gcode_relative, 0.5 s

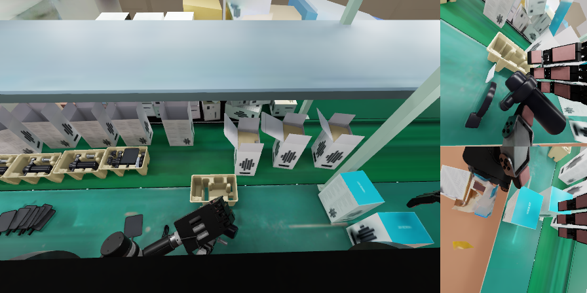R 235 -689 323, 26 85 -46, 77 -47 -44, 100, tips -35 87 164, 25 194 214, 20 220 190, 21 239 159. L 331 -7 164, -24 -78 -58, -93 36 -11, 34, tips -24 -97 158, -20 -155 168, -35 -159 131, -39 -165 95. Base. Camera 114 -1 938, 61 -2 -79, -3 -100 1

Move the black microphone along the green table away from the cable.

T1 G91 G1 X0.0 Y0.0 Z0.0 A0.0 B0.0 C0.0 S99.7
T2 G91 G1 X-0.5 Y-27.1 Z-10.7 A0.6 B0.5 C-3.3 S32.2
